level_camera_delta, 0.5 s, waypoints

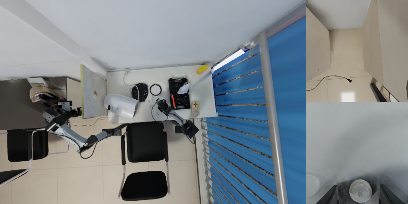R 74 1193 29, -26 93 25, 71 1 70, 39. L -639 888 -3, -1 88 48, 100 -1 4, 98. Camera 1207, -1 100 5, 100 1 0

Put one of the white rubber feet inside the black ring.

R500487502499500500461
